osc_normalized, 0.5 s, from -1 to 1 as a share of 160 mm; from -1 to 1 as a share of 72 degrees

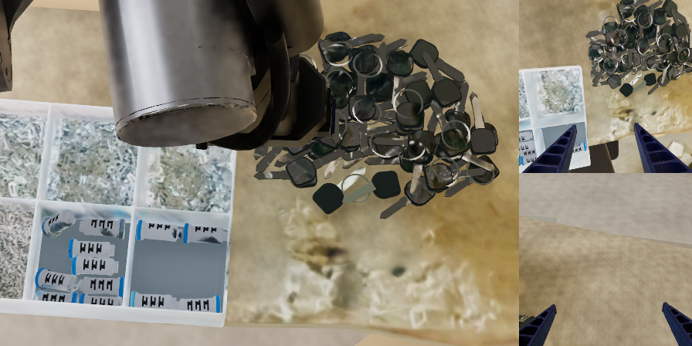R 542 -318 146, 80 21 -57, 26 -96 1, 103. L 383 -23 138, 14 -21 -97, -2 -98 21, 59. Camera 151 7 854, 27 -4 -96, 5 -100 6

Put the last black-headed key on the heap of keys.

[0.000, 0.000, 0.000, 0.000, 0.000, 0.000, -1.00, 0.010, 0.011, 0.008, 0.000, -0.001, 0.003, -0.16]
